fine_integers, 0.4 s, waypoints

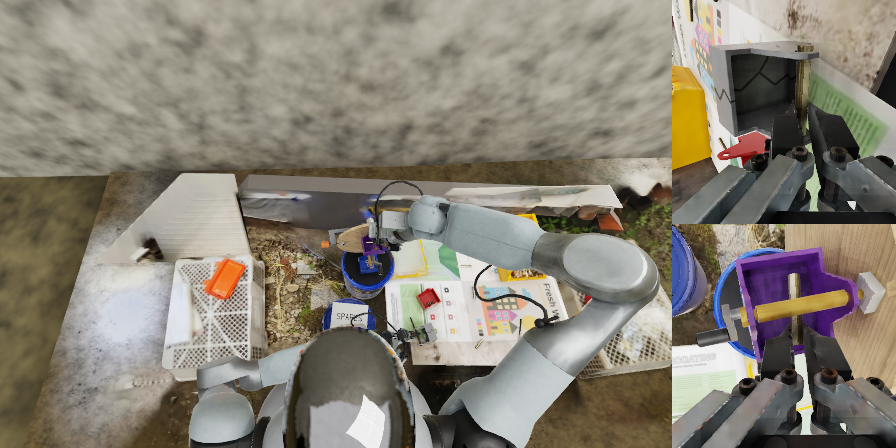R 493 -111 260, 20 30 -93, 98 -5 20, 7. L 259 -244 28, 21 -79 -57, -14 55 -82, 7. Camera 59 8 1267, 44 1 -90, -1 -100 -2
49349,-11079,26016,-21591,-21139,-5522,725,25874,-24428,2830,-3322,26588,-13888,750

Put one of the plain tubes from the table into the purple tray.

49633,-11114,26054,-21602,-21144,-5544,2220,25850,-24445,2830,-3340,26582,-13900,0
